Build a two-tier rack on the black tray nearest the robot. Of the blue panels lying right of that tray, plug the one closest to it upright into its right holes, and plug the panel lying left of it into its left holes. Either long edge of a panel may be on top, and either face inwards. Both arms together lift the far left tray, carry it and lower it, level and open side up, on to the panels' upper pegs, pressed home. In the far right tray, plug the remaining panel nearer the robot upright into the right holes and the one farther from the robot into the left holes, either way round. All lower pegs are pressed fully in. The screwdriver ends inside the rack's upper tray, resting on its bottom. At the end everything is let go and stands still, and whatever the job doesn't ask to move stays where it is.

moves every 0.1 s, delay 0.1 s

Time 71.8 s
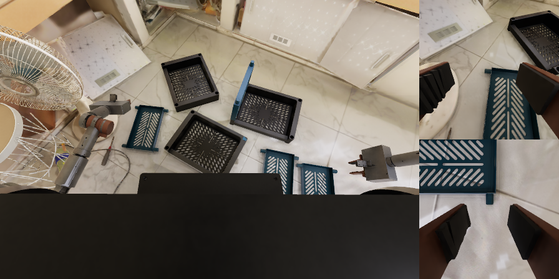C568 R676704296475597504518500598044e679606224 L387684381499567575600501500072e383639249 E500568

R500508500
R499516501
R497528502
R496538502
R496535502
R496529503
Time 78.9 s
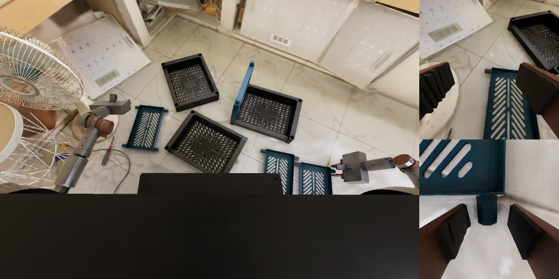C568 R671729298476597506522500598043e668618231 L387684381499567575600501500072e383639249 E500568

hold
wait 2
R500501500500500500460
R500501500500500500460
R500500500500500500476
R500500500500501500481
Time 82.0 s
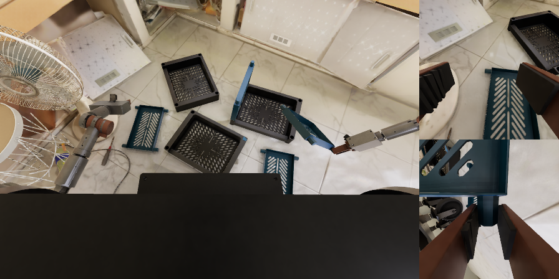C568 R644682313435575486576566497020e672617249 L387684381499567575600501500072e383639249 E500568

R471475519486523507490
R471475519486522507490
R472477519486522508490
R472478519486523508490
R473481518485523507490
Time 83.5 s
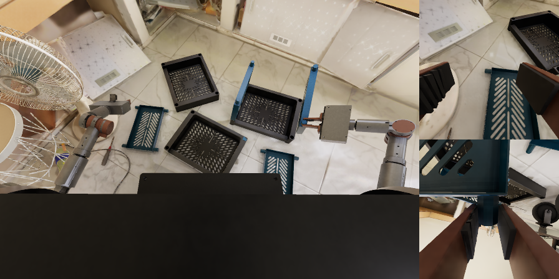C568 R604664340423552537469520407020e637636242 L387684381499567575600501500072e383639249 E500568

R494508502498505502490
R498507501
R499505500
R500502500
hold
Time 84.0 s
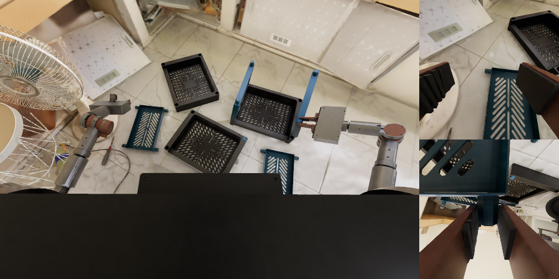C568 R603666341424552540464519409020e631638240 L387684381499567575600501500072e383639249 E500568

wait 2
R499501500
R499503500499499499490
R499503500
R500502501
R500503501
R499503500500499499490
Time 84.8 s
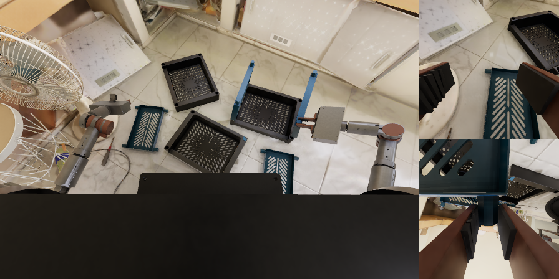C568 R602667341424552539465518408020e631638241 L387684381499567575600501500072e383639249 E500568

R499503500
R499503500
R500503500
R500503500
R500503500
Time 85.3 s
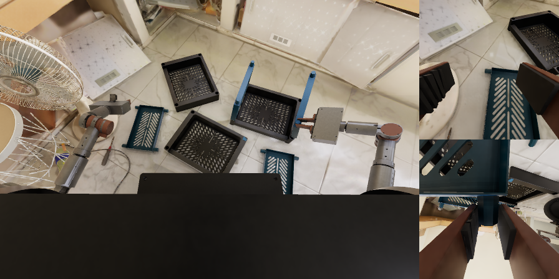C568 R602669341424553539466518408020e631638241 L387684381499567575600501500072e383639249 E500568

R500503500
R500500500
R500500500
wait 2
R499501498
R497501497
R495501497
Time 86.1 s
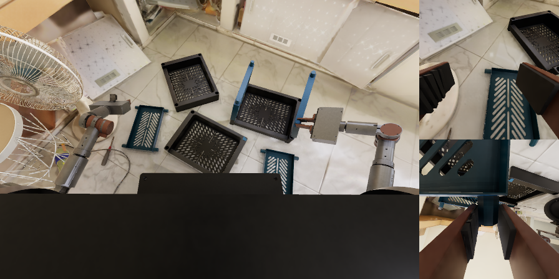C568 R602669341424553539466519408020e631638241 L387684381499567575600501500072e383639249 E500568

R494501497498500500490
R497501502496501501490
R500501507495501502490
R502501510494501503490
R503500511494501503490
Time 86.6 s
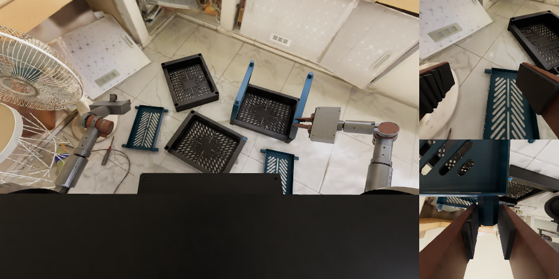C568 R600669343423553536465513407020e631638244 L387684381499567575600501500072e383639249 E500568

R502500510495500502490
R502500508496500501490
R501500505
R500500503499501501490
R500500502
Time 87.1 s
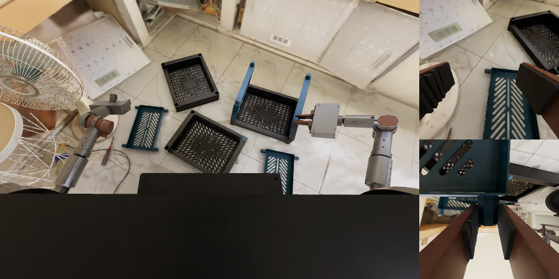C568 R601670346422554533464506407020e633638249 L387684381499567575600501500072e383639249 E500568

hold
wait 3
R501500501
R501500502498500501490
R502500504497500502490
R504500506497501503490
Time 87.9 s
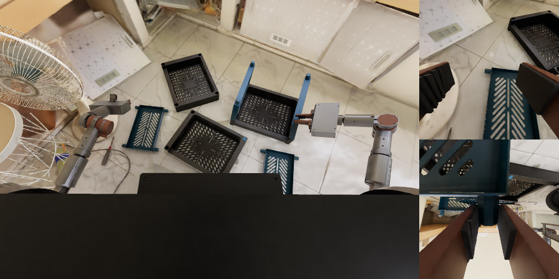C568 R602670347422553532464503407020e633637251 L387684381499567575600501500072e383639249 E500568

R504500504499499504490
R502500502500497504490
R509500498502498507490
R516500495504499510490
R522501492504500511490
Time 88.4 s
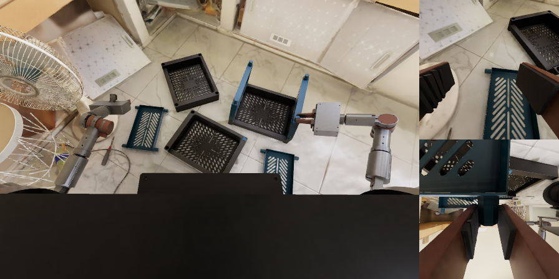C568 R605670347415543530467500406020e636636255 L387684381499567575600501501072e383639249 E500568

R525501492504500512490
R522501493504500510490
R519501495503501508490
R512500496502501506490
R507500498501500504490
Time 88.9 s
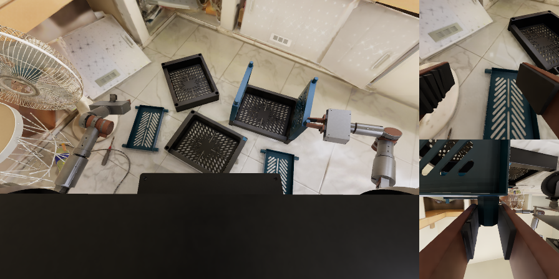C568 R615670342409526533466500406020e640635256 L387684381499567575600501500072e383639249 E500568

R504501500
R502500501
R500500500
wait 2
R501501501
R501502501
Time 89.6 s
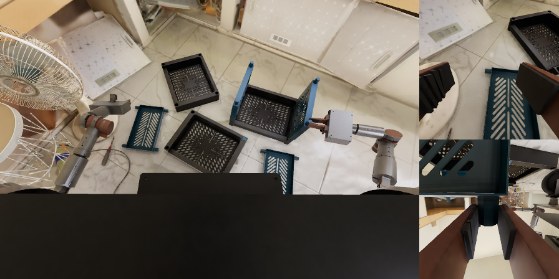C568 R617670343409524533466500406020e641635257 L387684381499567575600501500072e383639249 E500568

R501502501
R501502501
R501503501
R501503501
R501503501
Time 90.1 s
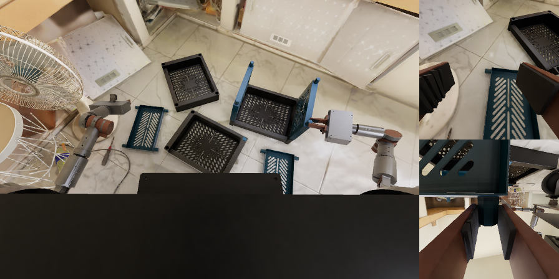C568 R617671343409524533467500406020e641634258 L387684381499567575600501500072e383639249 E500568

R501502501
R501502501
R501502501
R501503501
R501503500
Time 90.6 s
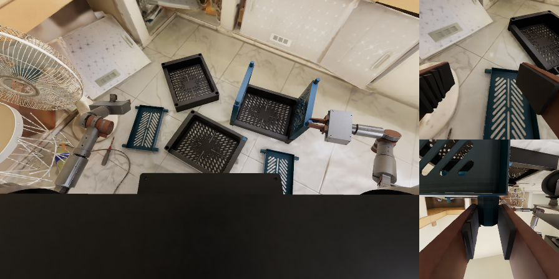C568 R618672343409524533467500406020e641634259 L387684381499567575600501500072e383639249 E500568

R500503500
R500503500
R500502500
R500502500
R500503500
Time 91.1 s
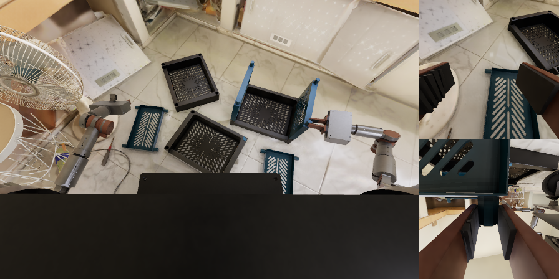C568 R618672344409524533466500406020e641634260 L387684381499567575600501500072e383639249 E500568

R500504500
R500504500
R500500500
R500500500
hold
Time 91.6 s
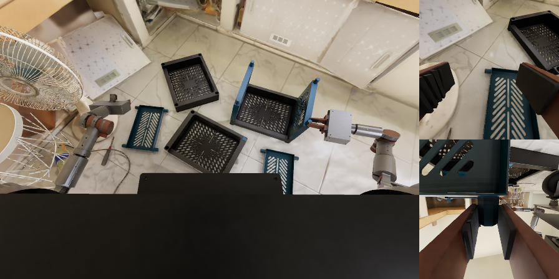C568 R618672344409524533467501406020e642634260 L387684381499567575600501500072e383639249 E500568

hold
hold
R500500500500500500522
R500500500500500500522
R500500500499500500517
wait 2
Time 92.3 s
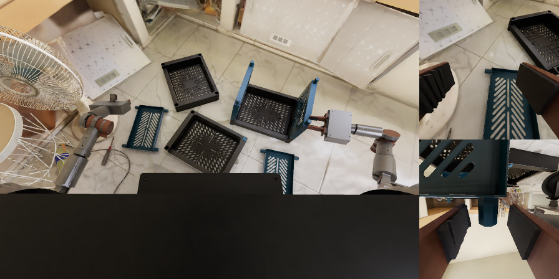C568 R618673344409524533467501406044e642634260 L387684381499567575600501500072e383639249 E500568

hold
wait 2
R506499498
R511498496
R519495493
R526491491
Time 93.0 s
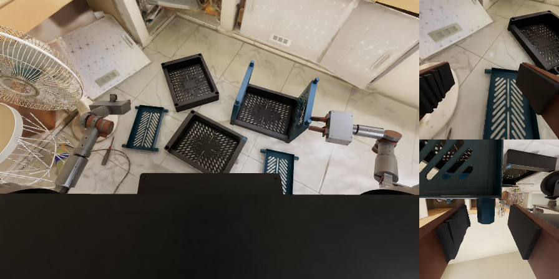C568 R621672342408524532467500406044e644633259 L387684381499567575600501501072e383639249 E500568

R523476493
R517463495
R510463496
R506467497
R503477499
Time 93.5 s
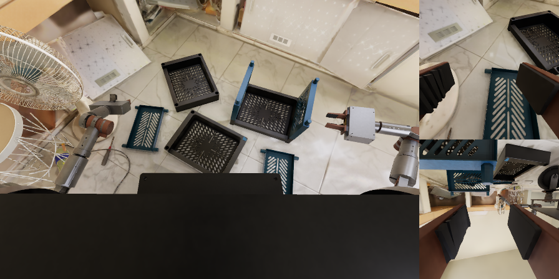C568 R629656339408524532467500406044e649632256 L387684381499567575600501500072e383639249 E500568

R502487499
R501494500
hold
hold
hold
